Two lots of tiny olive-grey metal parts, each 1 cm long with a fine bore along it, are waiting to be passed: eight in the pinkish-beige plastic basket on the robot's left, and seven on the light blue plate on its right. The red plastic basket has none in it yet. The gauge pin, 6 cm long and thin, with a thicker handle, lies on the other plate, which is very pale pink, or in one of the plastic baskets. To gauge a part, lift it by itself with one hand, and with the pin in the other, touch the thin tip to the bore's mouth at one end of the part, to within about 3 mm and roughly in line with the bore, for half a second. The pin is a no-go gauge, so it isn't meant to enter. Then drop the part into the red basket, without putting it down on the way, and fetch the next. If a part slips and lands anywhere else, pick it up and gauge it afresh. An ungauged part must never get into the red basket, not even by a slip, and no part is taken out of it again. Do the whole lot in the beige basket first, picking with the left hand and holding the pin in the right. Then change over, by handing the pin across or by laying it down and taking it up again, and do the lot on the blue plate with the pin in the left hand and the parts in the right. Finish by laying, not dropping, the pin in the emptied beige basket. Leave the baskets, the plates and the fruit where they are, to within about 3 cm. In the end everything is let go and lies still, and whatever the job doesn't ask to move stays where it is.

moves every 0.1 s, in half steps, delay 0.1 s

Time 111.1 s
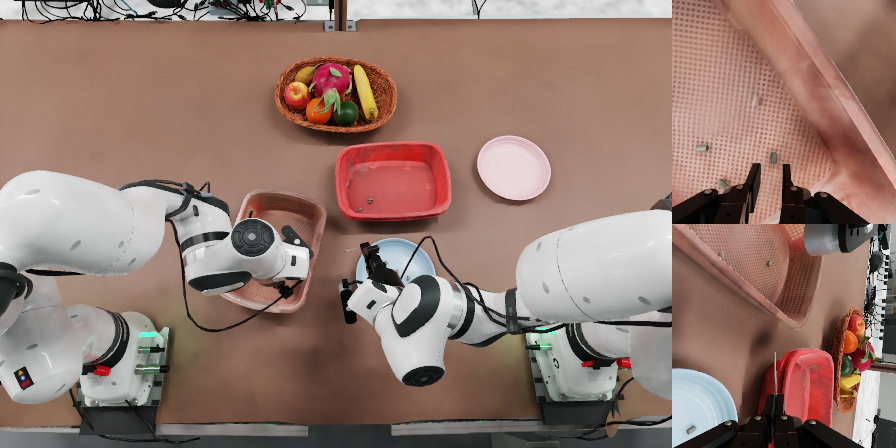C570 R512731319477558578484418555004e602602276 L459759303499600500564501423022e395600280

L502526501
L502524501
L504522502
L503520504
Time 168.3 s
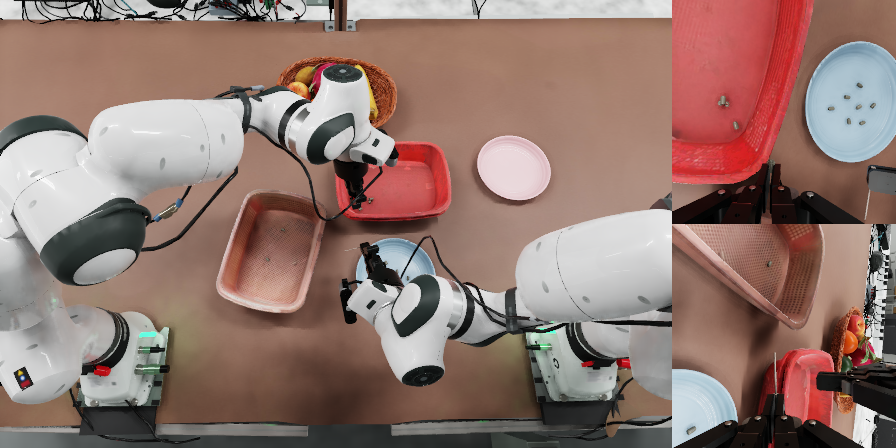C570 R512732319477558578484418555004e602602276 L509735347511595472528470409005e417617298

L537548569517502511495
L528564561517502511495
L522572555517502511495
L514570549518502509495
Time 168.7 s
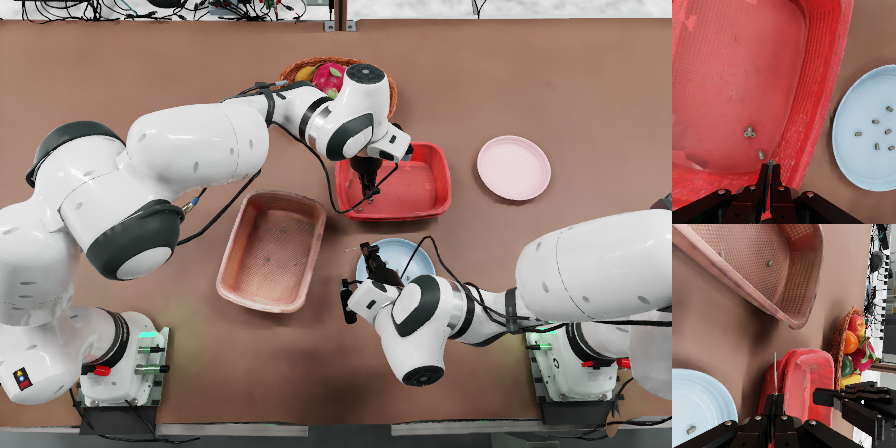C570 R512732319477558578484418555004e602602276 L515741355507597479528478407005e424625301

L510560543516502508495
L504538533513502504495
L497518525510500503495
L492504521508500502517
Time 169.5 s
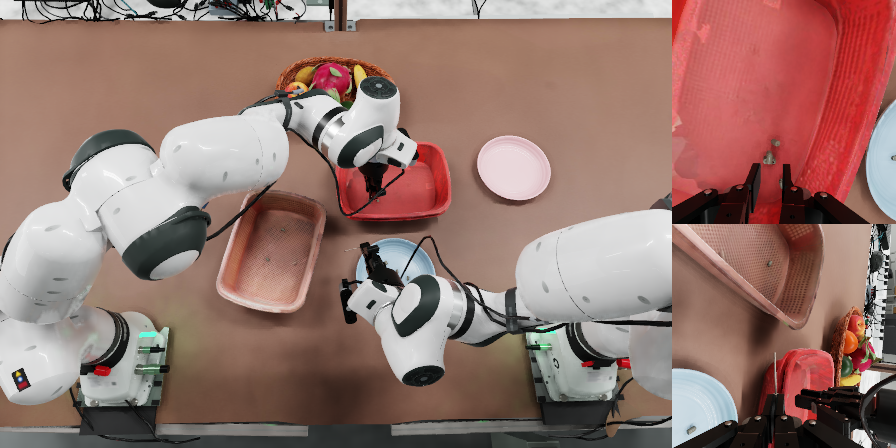C570 R512732319477558578484418555004e602602276 L518750360505599485529484405022e429633303

L491500505
L493500501
L495502497
L495502497
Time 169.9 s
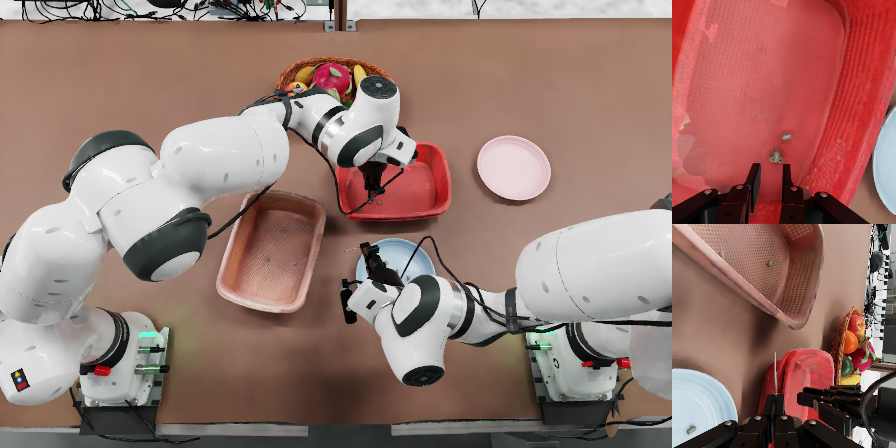C570 R512732319477558578484418555004e602602276 L518750362504599486528486405022e429633303

L495500497
L495500497
L481462489503516499500
L466424479505530498500
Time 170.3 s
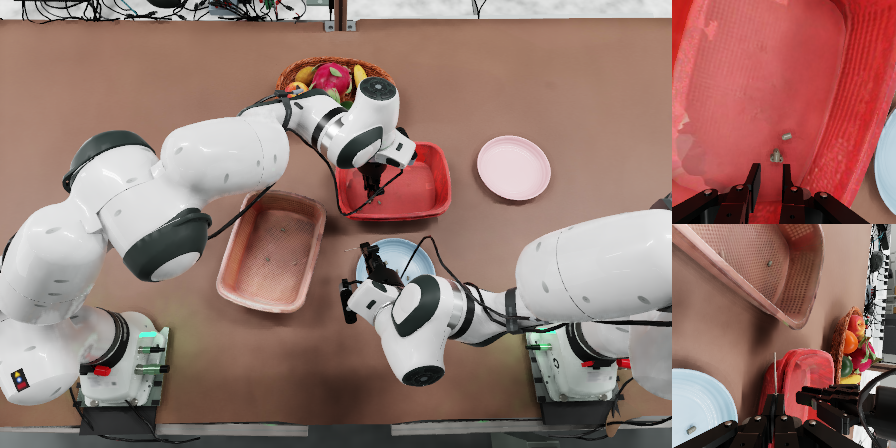C570 R512732319477558578484418555004e602602276 L517750362504599487528486405022e429632302

L446416465506540496500
L431418451504542495500
L415446441503538495500
L409470436502536496500
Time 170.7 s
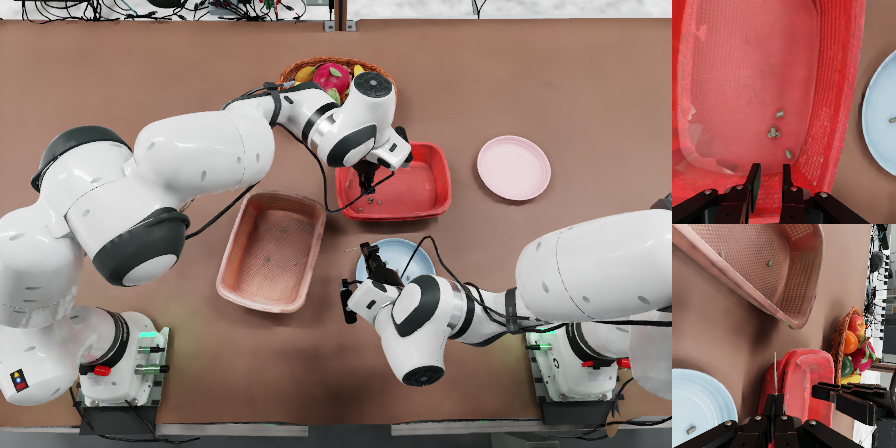C570 R512732319477558578484418555004e602602276 L512741359502600490512490401022e424624299

L408488433502536496500
L410494434504536497500
L412494435504536497500
L413490436504536497500
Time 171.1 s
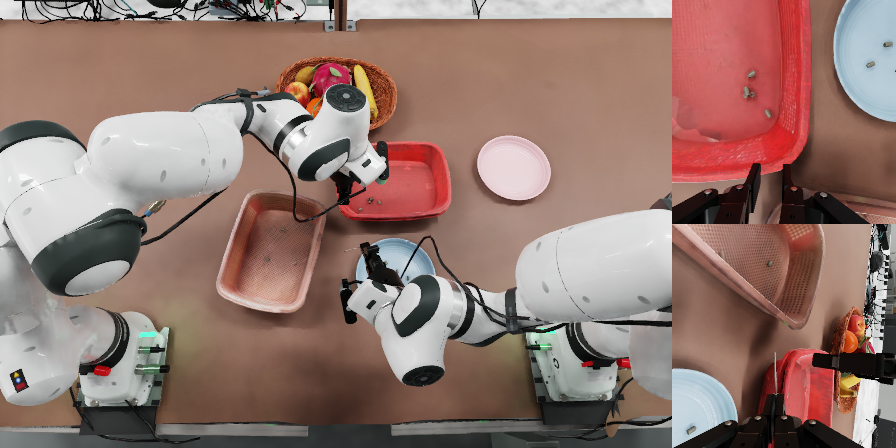C570 R512732319477558578484418555004e602602276 L499740352501600492495492400022e415613294

L413486437502536496500
L414484438502536496500
L415484441504534497500
L414484443504534495500
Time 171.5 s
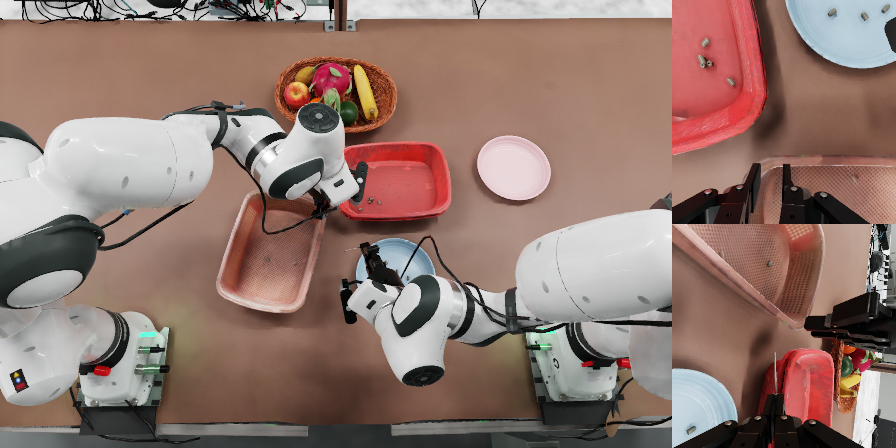C570 R512732319477558578484418555004e602602276 L487740344500600494478494403022e407607289

L416484444504534495500
L416484444504536495500
L415482445504536497500
L417482446504534497500
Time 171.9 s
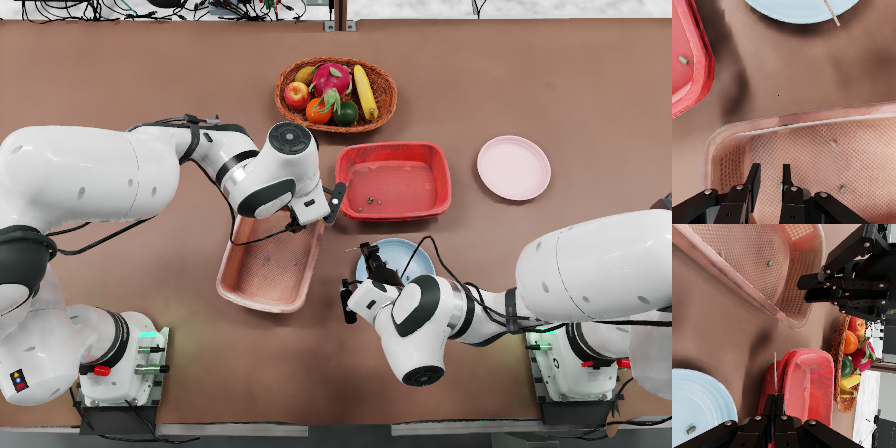C570 R512732319477558578484418555004e602602276 L475740336500600496462496407022e397601284

L416484448504534497500
L417486451506536496500
L418496454506538496500
L422508455506540496500
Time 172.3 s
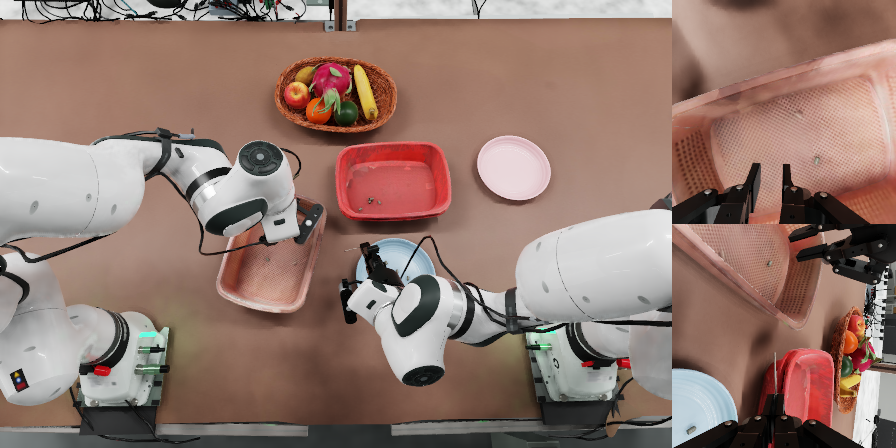C570 R512732319477558578484418555004e602602276 L463741328499600498447497415022e388598280

L434528461504530497500
L446540469504518497500
L466532483503510499500
L479534492
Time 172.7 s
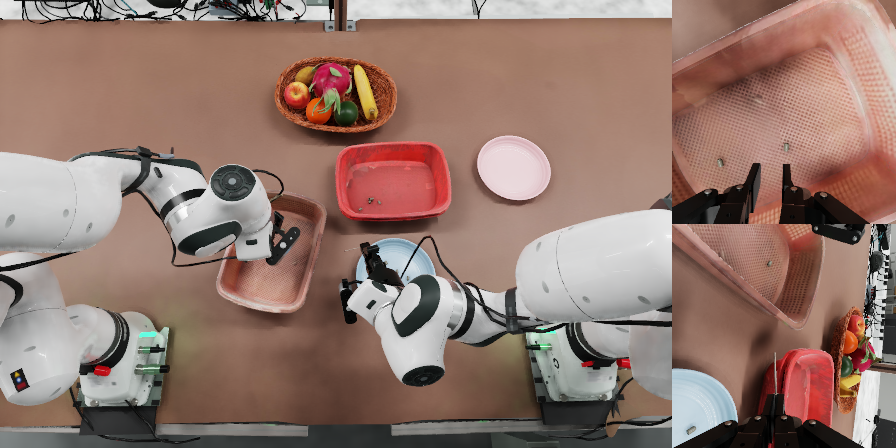C570 R512732319477558578484418555004e602602276 L453746322499600499437499423022e383596277

L491534500
L497538505
L498540508
L502532510
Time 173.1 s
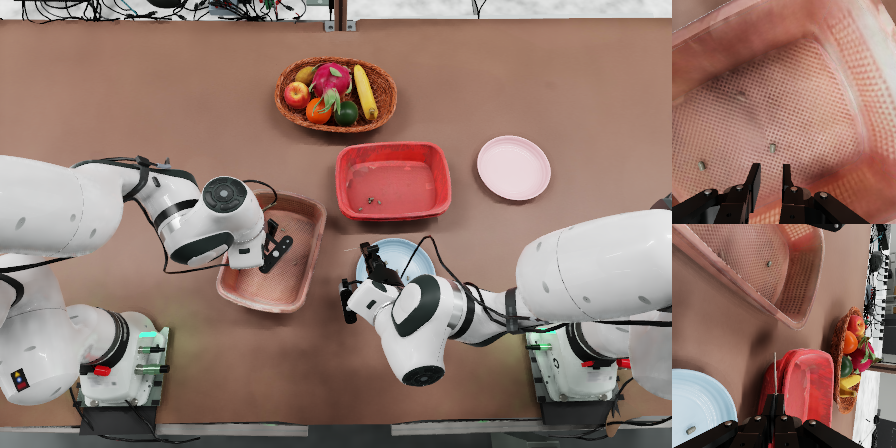C570 R512731319477558578484418555004e602602276 L450750320500600500436500423022e385597278

L504528511
L506524510
L506524510
L506524510
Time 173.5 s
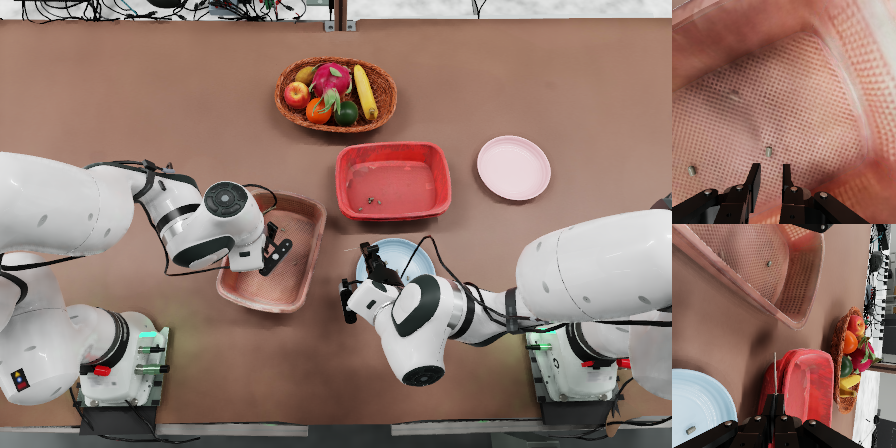C570 R512731319477558578484418555004e602602276 L449754320500600500436500423022e388597280

L505524509
L505524509
L505518509
L506512510
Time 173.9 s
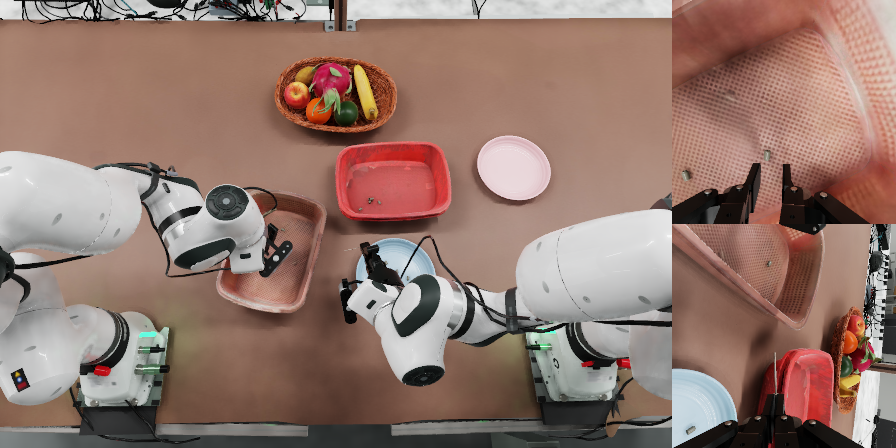C570 R512731319477558578484418555004e602602276 L449757319499600500436500423022e390598281

L506508510
L508504511
L508504511
L508504511
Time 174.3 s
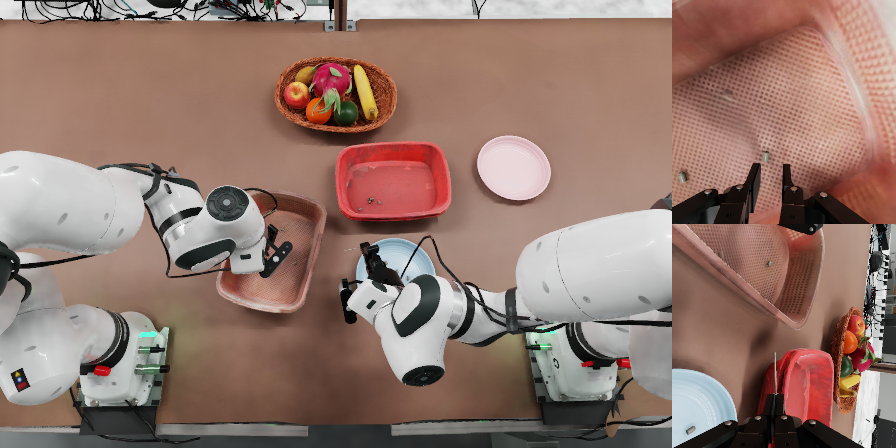C570 R512731319477558578484418555004e602602276 L449758319499600500436500423022e391599281

L508504511
L506504510
L505504507
L505502503
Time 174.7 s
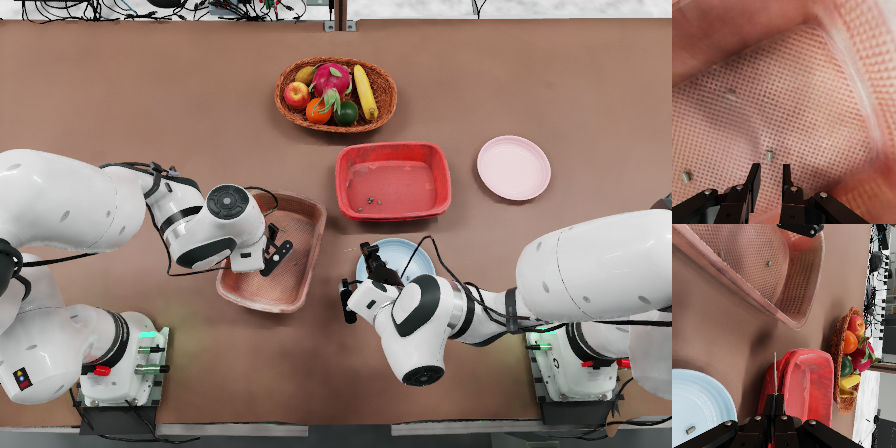C570 R512731319477558578484418555004e602602276 L449758320500600500435500424022e392599282

hold
hold
hold
hold
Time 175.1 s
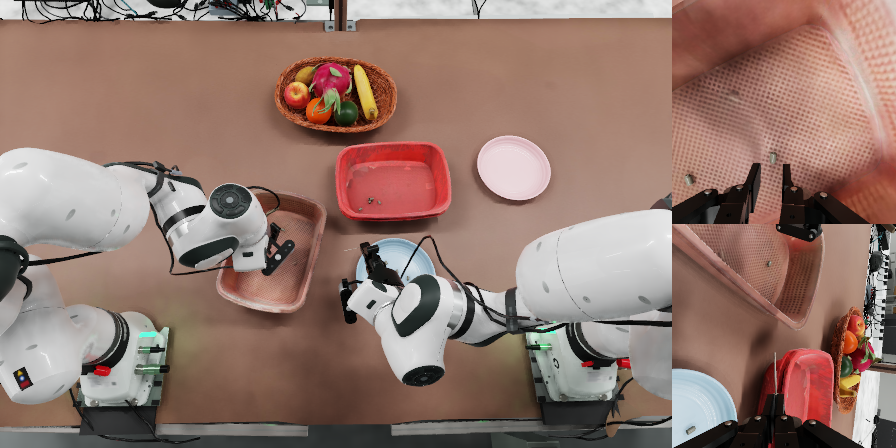C570 R512731319477558578484418555004e602602276 L450758321499600500435500424022e393599283

hold
L498504499500504500500
L500510500498508499500
L499516502498510499500
L499520502498506499500
L502520501
L503518499
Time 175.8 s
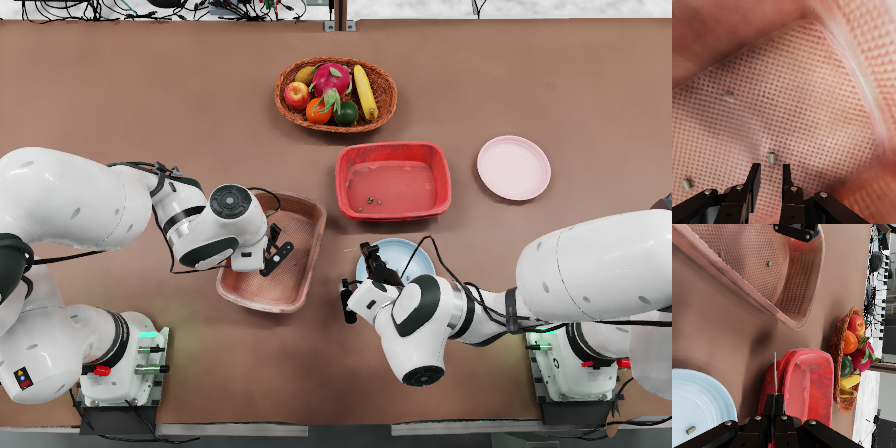C570 R512731319477558578484418555004e602602276 L449760321499600500431500427022e394600283

L504514500
L504510500
L504508500
L504506500
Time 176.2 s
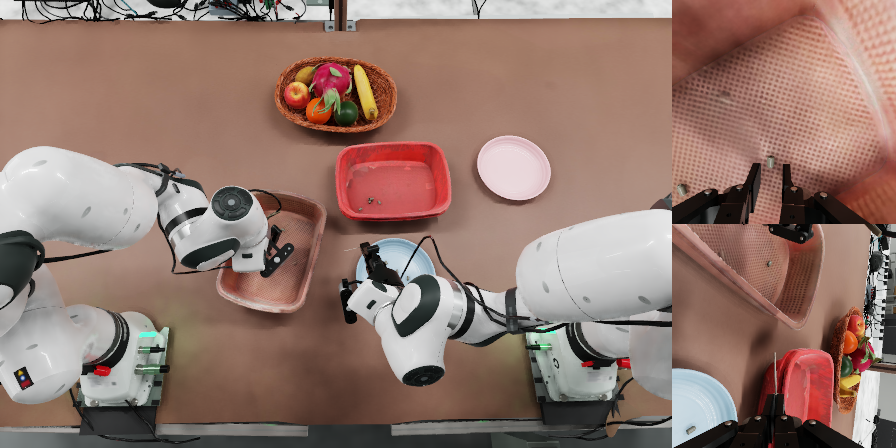C570 R512731319477558578484418555004e602602276 L449762321499600500431499428022e396601285

L502504501
L502504501
hold
hold
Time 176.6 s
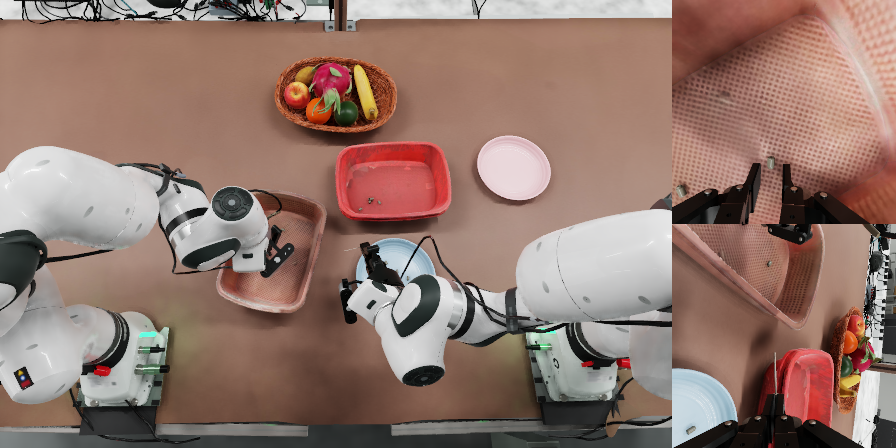C570 R512731319477558578484418555004e602602276 L449762321499600500431499428022e396601285

hold
hold
hold
hold
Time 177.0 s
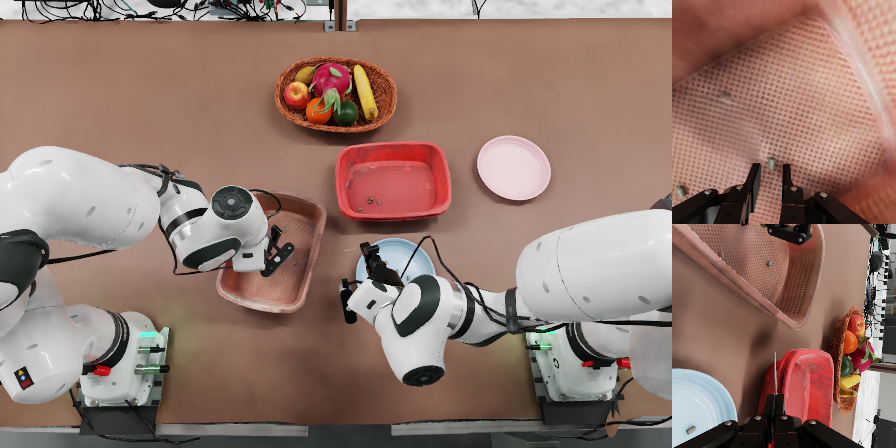C570 R512731319477558578484418555004e602602276 L450762321500600500431499427022e396601285

hold
hold
L500502500
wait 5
L500500500500500500478
L500500500500500500478
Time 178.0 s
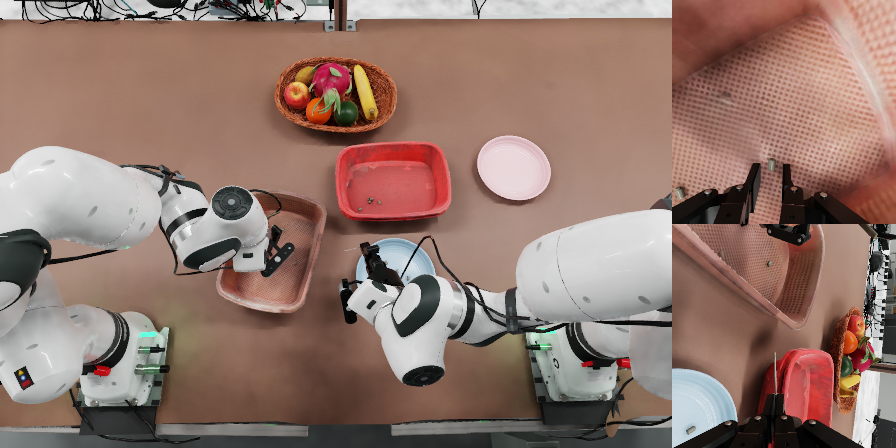C570 R512731319477558578484418555004e602602276 L450763321500600499432499427022e397601285

L500500500500500500479
L500500500500500500494
L500500500500500500495
L500500500500500500495
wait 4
L500464500498494499495
L501426498495486497495
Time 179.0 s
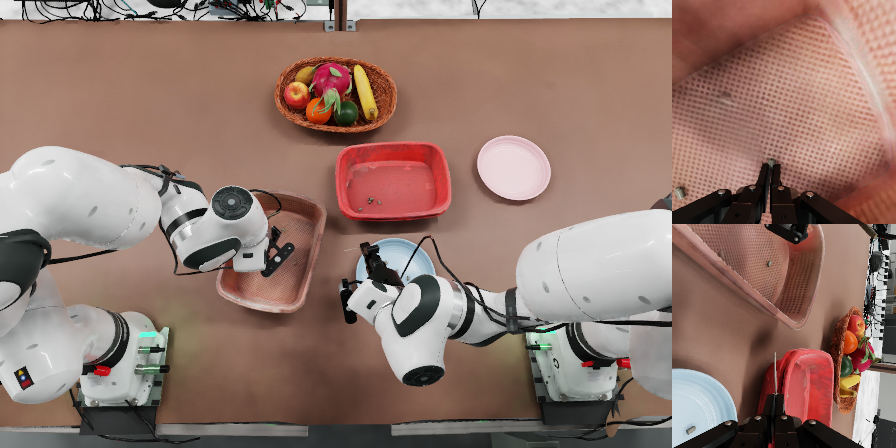C570 R512731319477558578484418555004e602602276 L450763321500600499432499427005e396601285

L501398498490472497495
L498376495484462497495
L503374490481456498495
L508382484479452498495
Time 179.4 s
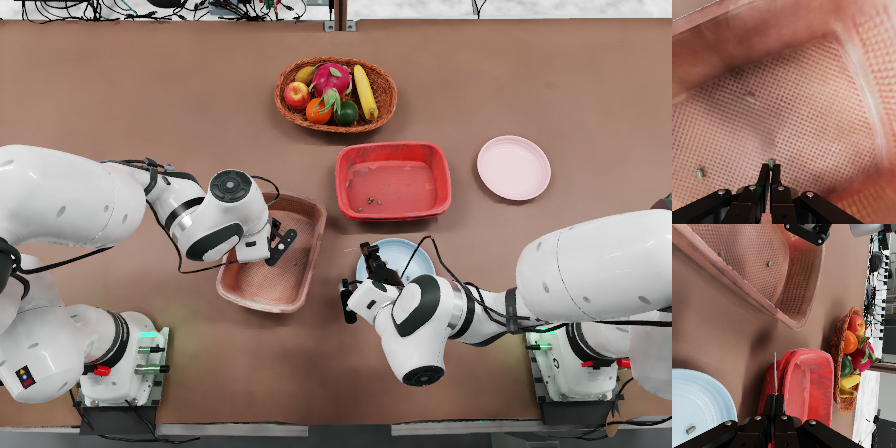C570 R512731319477558578484418555004e602602276 L452753322502600494442496419005e390598281

L523402480479448501495
L537420478479446503495
L555438478477446507495
L567452477474448507495
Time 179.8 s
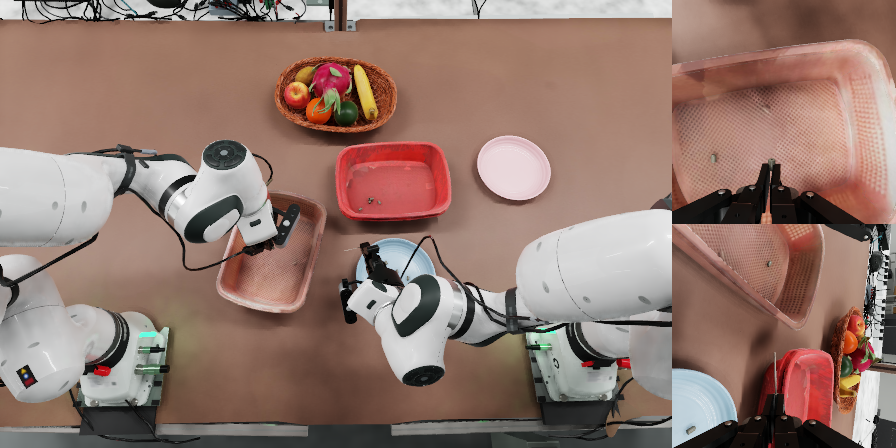C570 R512731319477558578484418555004e602602276 L456740321506599485463488408005e382596276

L578462478475448510495
L586472479475450510495
L590480479473450514495
L592484480473452514495
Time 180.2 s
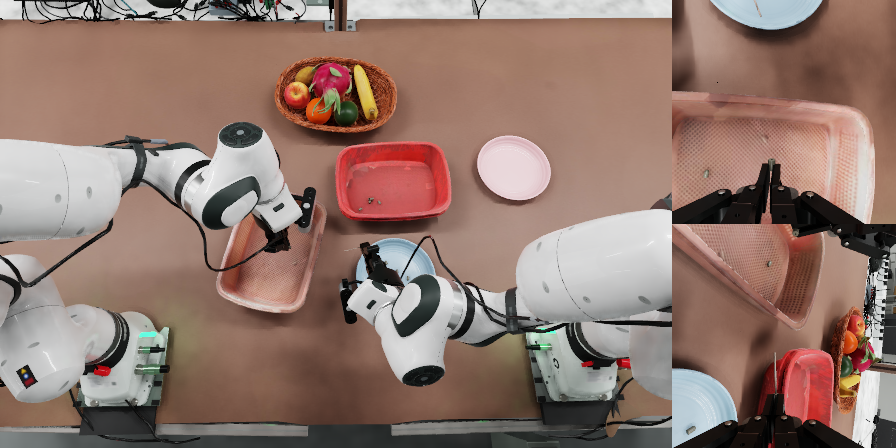C570 R512731319477558578484418555004e602602276 L468734319510596476486477404005e385597278

L594484481472452516495
L588482483474454516495
L565486485480466515495
L557488488482472514495
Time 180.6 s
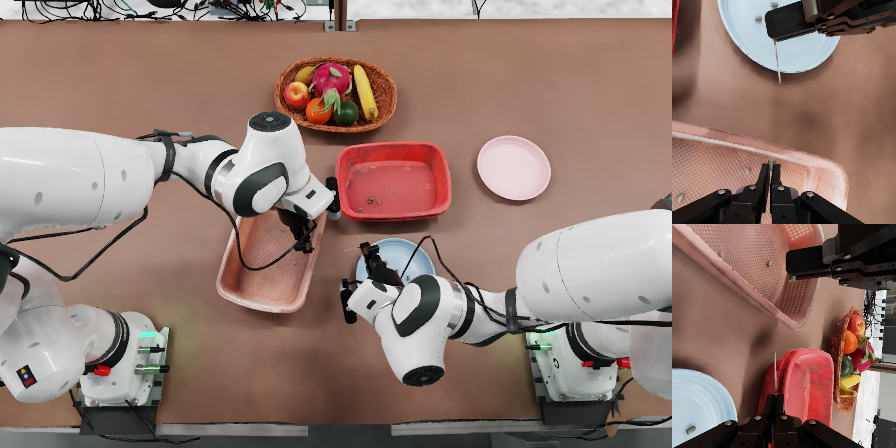C570 R512731319477558578484418555004e602602276 L481732317513593467508465406005e393599282

L548492488485474513495
L545490486485476513495
L540492486488480512495
L526492488490486511495
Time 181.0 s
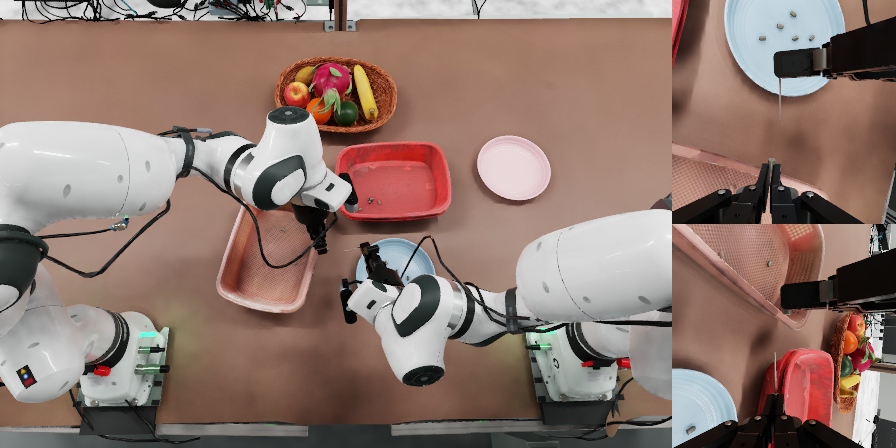C570 R512731319477558578484418555004e602602276 L489731316514591462519460410005e398602285

L520496490493490510495
L515498492494492508495
L515498492496494509495
L516500490497494507495
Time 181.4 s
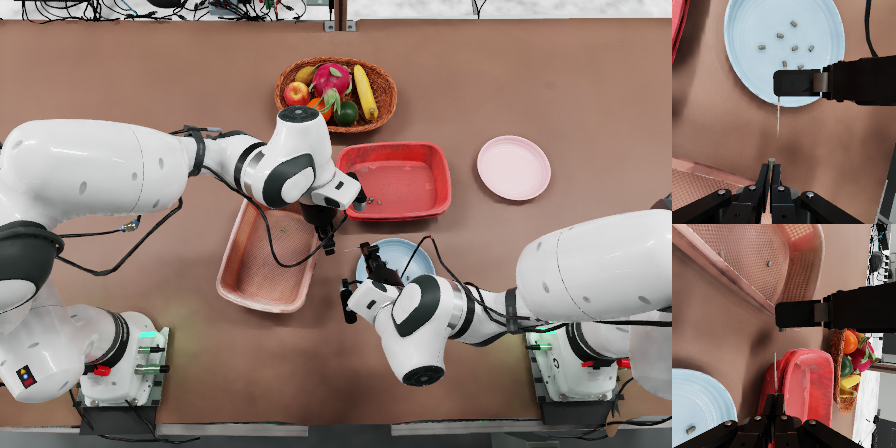C570 R512731319477558578484418555004e602602276 L492732316514591460522458412005e401603287

L516500490497494507495
L516500490497494507495
L511498492497494507495
L507496495498494508495
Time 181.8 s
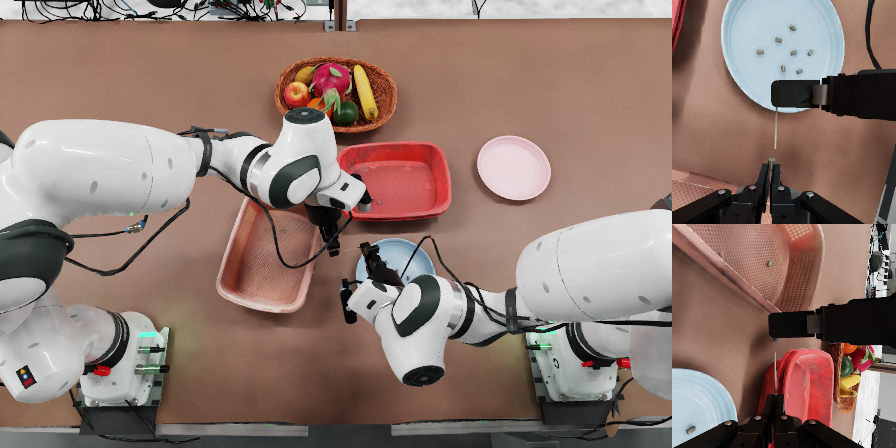C570 R512731319477558578484418555004e602602276 L495733315514591460523458412005e402604288

L503494495498496508495
L501492494499496506495
L499492493499496506495
L496492494499496506495
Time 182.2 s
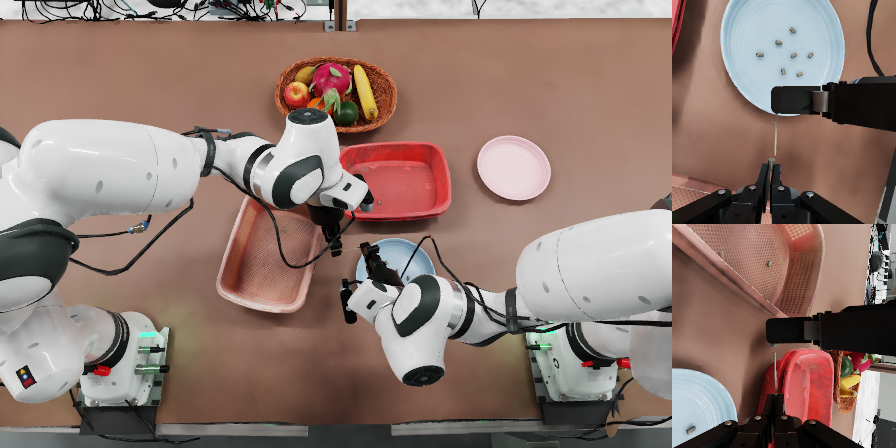C570 R512731319477558578484418555004e602602276 L496733315514591460523458412005e403605288

L496492494499496506495
L495494497
L492496503
L490498506
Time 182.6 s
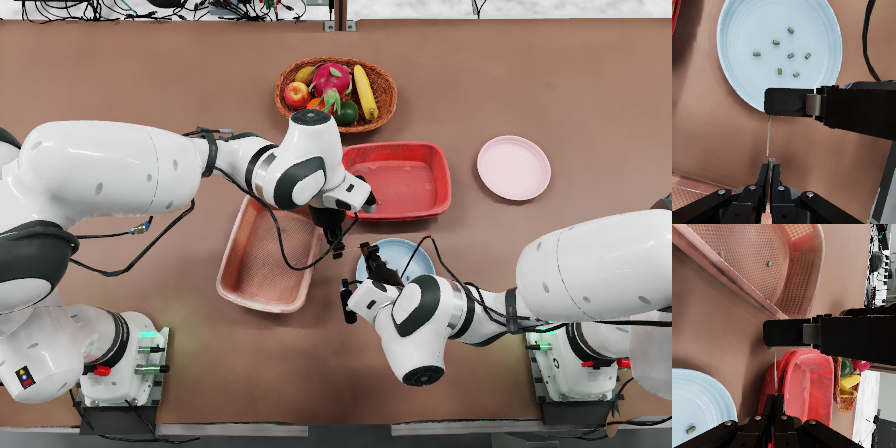C570 R512731319477558578484418555004e602602276 L496733314513590459526457414005e403605288

L490498506
L494498504
hold
hold
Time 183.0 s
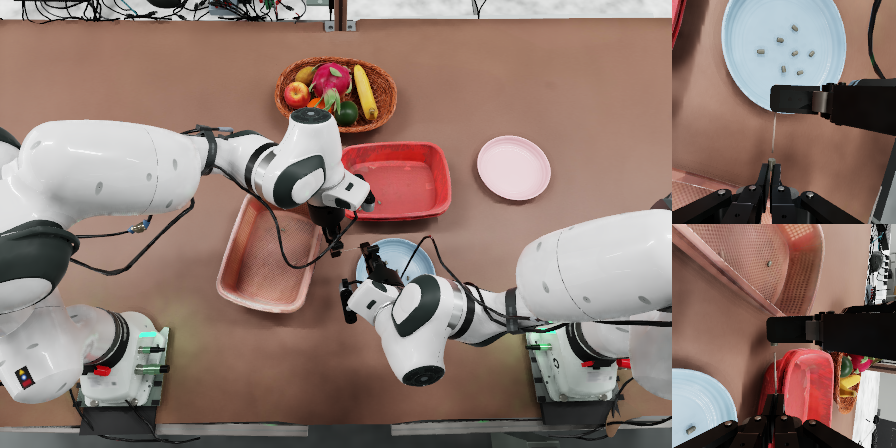C570 R512731319477558578484418555004e602602276 L495733315512591459526458413005e403605288

hold
hold
hold
hold
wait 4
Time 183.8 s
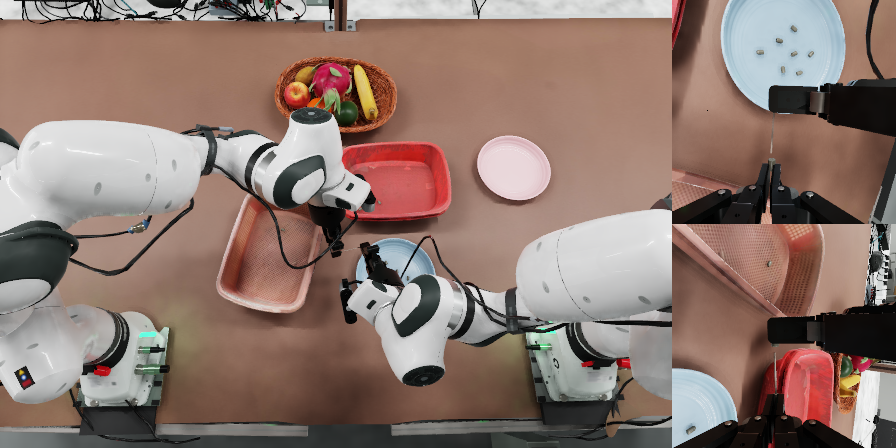C570 R512731319477558578484418555004e602602276 L496732315512591460526458413005e403604288

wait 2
L500502500
L502500501
hold
L504500502
L505500503
L506500501
L508500502
L508500502
L508500502
L508500502
L508500502
L508500502
L506502501
L506502501
L504504500
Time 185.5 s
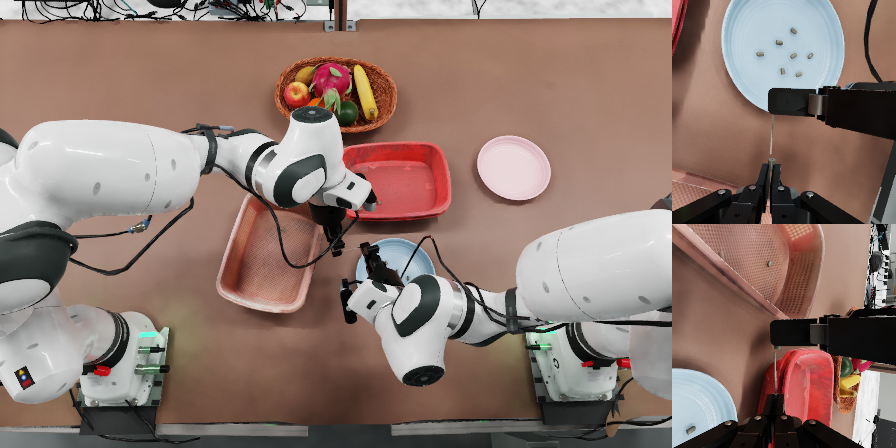C570 R512731319477558578484418555004e602602276 L496732315512591460526458413005e403604288

L504506502
L502506501
L502506501
L502506501
L504504502
L504502502
hold
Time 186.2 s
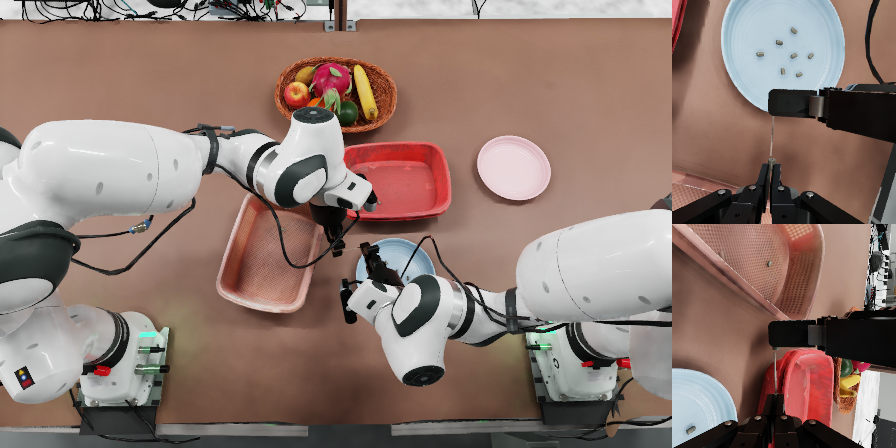C570 R512731319477558578484418555004e602602276 L496732315512591460526458413005e404605288

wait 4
L500500500
L502502501
L504502502
L505502503
L505502503
L504502502
hold
hold
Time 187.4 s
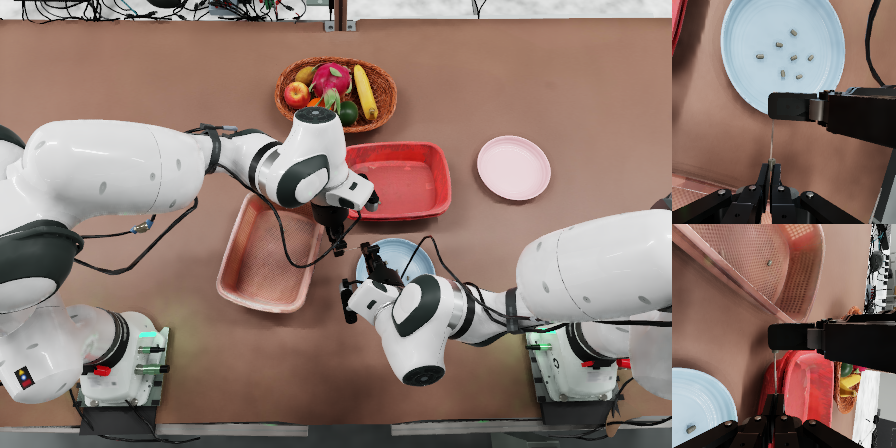C570 R512732319477558578484418555004e602602276 L497732315512591460526458413005e404605289

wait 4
L487500498
L474500494
L457500506
L440502518
L448500544
R501504498 L460498565
R500504500 L482496578
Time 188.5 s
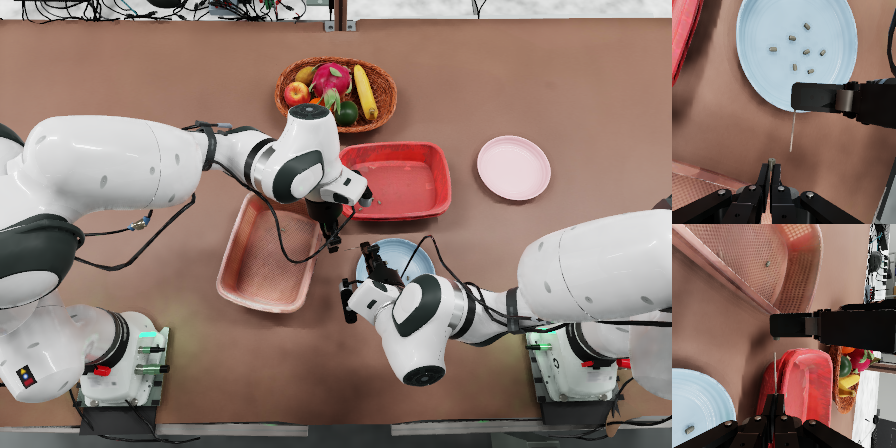C570 R512731319477557579484418555004e603602276 L493734319511591460529458414005e404605290

R500504500 L502498583504506497495
R500504500 L526502584507506499495
R500504500 L540508582510508503495
R500504500 L552512576512506503495
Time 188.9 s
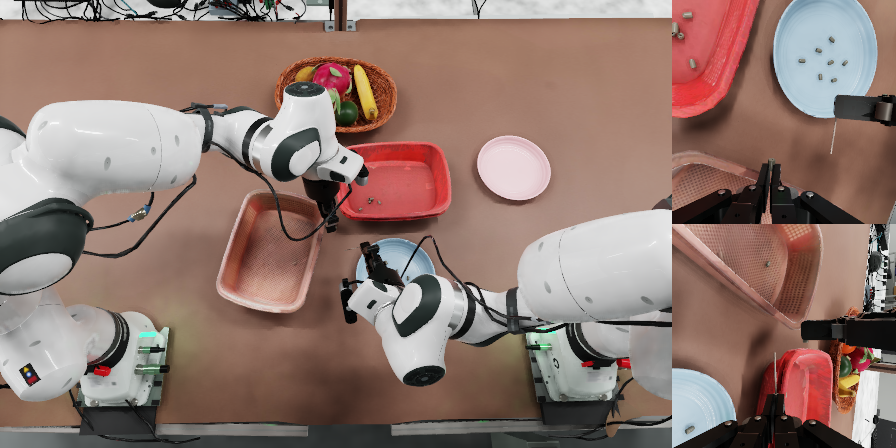C570 R512731319477557579484418555004e603602275 L493733331512592463529461413005e405607294

R500504500 L558512573512504503495
R500504500 L563510571513502504495
R500504500 L563508571513502506495
R500504500 L564510569514502507495
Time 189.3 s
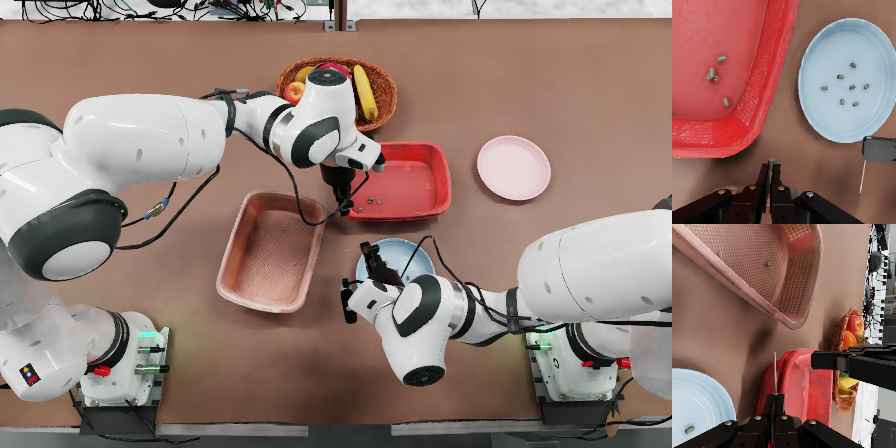C570 R512731319477557579484418555004e603602275 L502735342510594469527467410005e412613298

R500504500 L564514569514502507495
R500504500 L561530567517502506495
R500504500 L555544565517500506495
R500504500 L545560558517500506495
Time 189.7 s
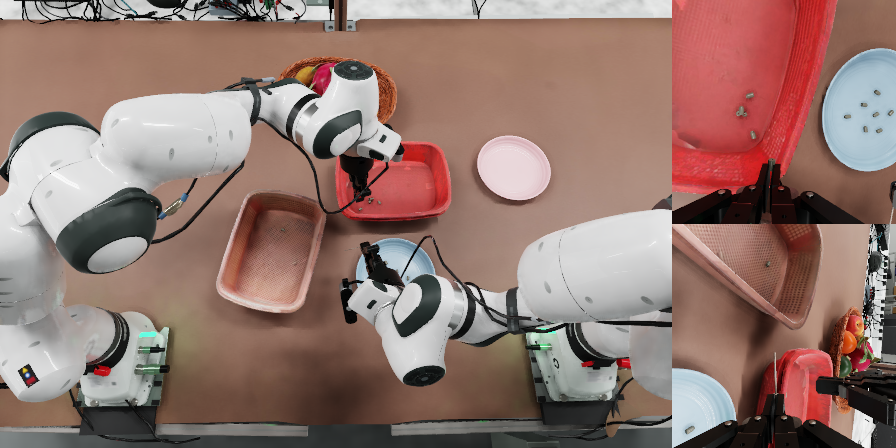C570 R512731319477557579484418555004e603602276 L510737352508597476528475407005e418620302

R500504500 L539568552517500506495
R500504500 L531564546518502504495
L527556540516502503495
L520532528513502502495
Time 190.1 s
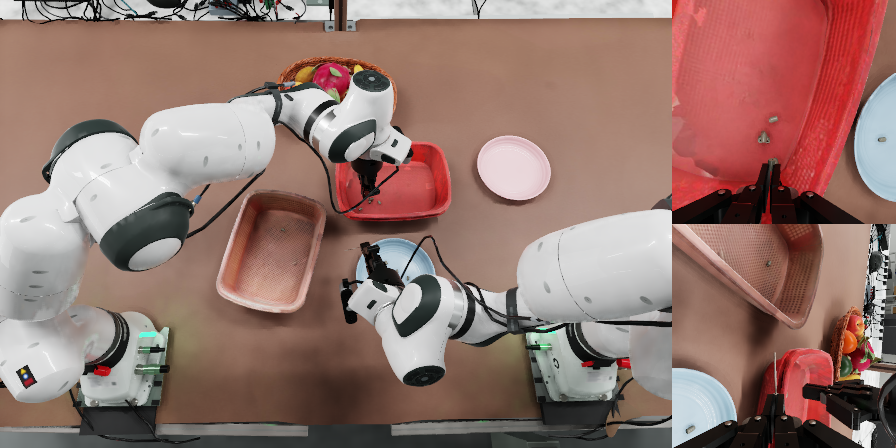C570 R512731319477557578484418555004e603602276 L515747358504598482529482406005e425629305

L515512520509500500495
L508498515507500499517
L505492512505500498517
L504494511505500498517
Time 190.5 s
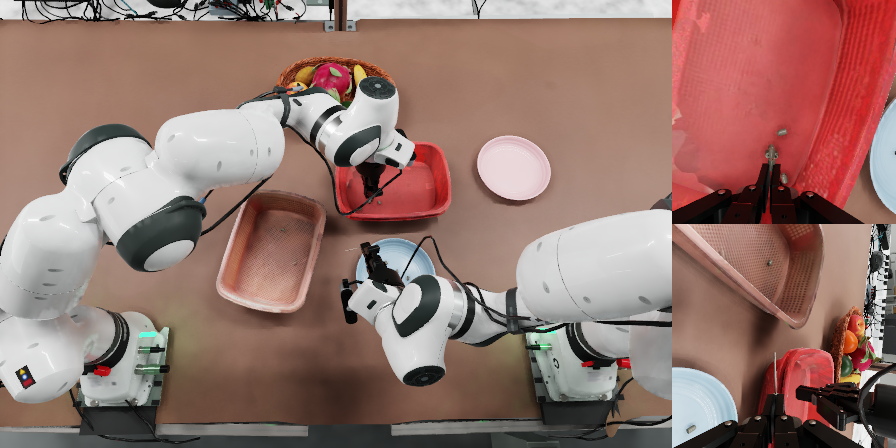C570 R512732319477558578484418555004e602602276 L517750360503599484529484406010e427632306

L503494508505500498506
L502496505
hold
hold
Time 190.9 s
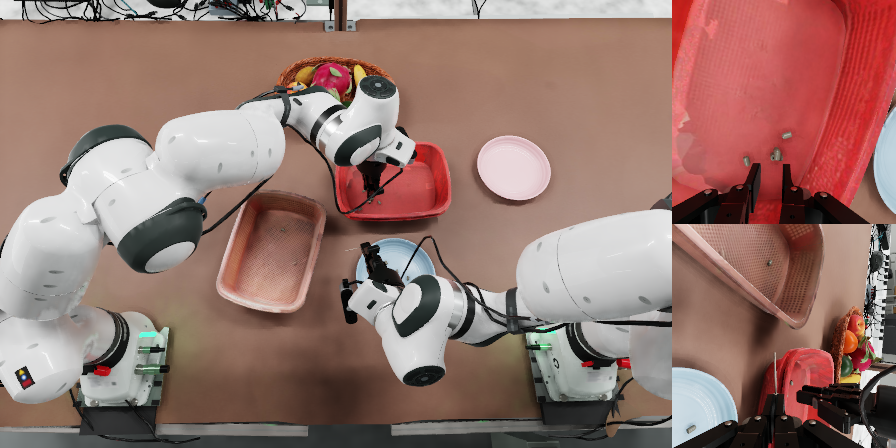C570 R512732319477558578484418555004e602602276 L517750362504599486529486405022e428632305

L497498496
L495500497
L495500497
L495498496
L478462490503512499500
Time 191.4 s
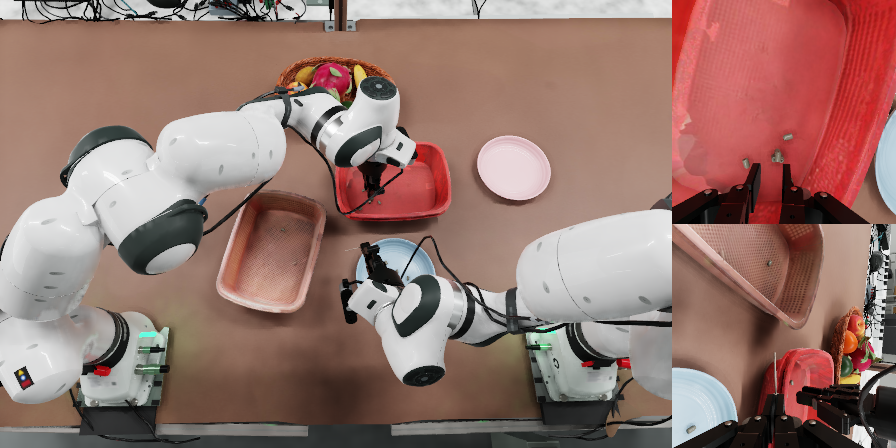C570 R512731319477558578484418555004e602602276 L517750362504599487529486405022e428632305

L461426483505526498500
L441418476505534498500
L422422469507538499500
L407450462507538499500
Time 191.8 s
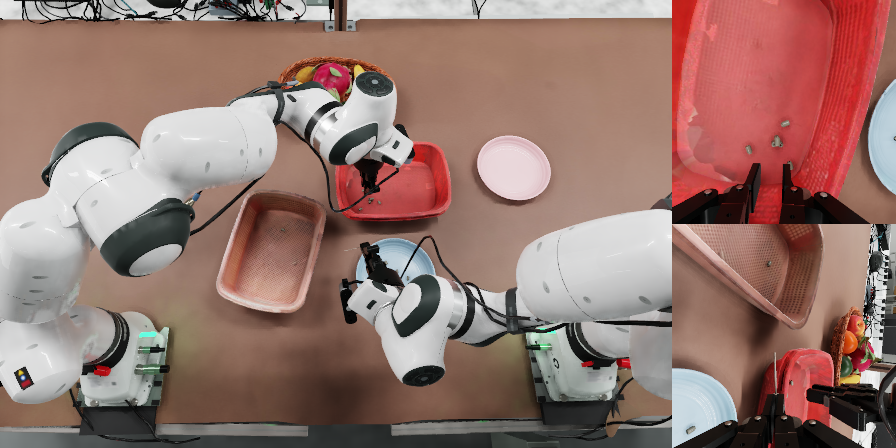C570 R512731319477558578484418555004e602602276 L514743361503599489520488403022e424626302

L402474459505536498500
L400492458505534498500
L400498458505534498500
L401496461505534498500
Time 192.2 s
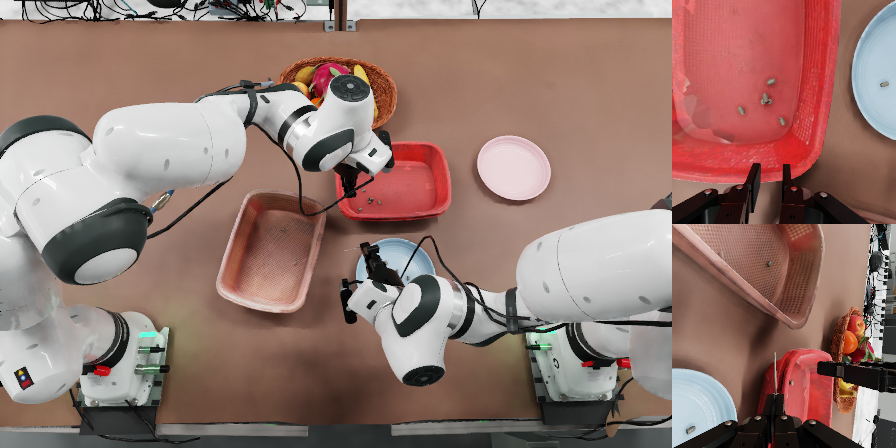C570 R512731319477558578484418555004e602602276 L501739356502600492506492401022e415615297

L403492462504534500500
L407488463504534500500
L408488464505534498500
L411488463505534498500
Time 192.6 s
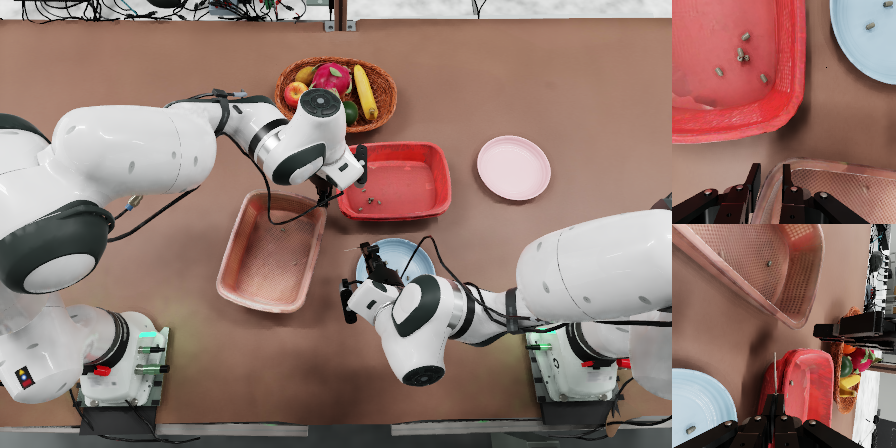C570 R512731319477558578484418555004e602602276 L488740351501600494493494400022e408608293

L409488463507534499500
L411490463507536499500
L410492465507536499500
L416504468507536499500
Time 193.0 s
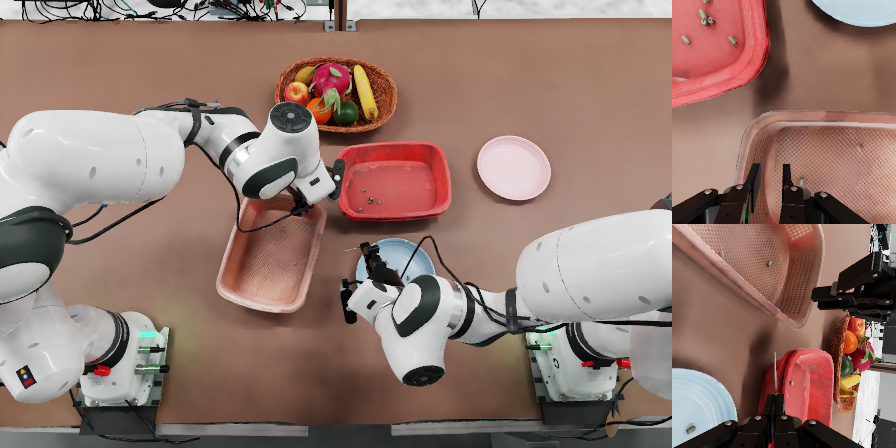C570 R512731319477558578484418555004e602602276 L475740346500600496479496402022e399603289

L419514470507536499500
L432534476504528500500
L445546480503520499500
L466536488503514499500
